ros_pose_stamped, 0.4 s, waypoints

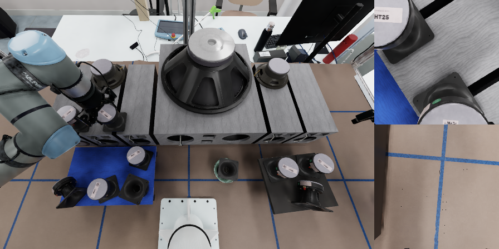R 443 -808 186, 0 -3 -100, 7 -100 3, 88. L 435 321 280, 1 1 -100, 87 -49 0, 82. Camera 165 11 811, 39 -1 -92, -1 -100 1
right_pose: {position: {x: 0.4430, y: -0.8083, z: 0.1865}, orientation: {x: 0.999, y: 0.033, z: 0.001, w: 0.016}}
right_gripper: {position: 0.0876}
left_pose: {position: {x: 0.4350, y: 0.3215, z: 0.2801}, orientation: {x: -0.863, y: -0.505, z: -0.007, w: 0.002}}
left_gripper: {position: 0.0815}

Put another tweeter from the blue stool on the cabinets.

left_pose: {position: {x: 0.4340, y: 0.3215, z: 0.2743}, orientation: {x: -0.863, y: -0.505, z: -0.007, w: 0.002}}
left_gripper: {position: 0.0876}
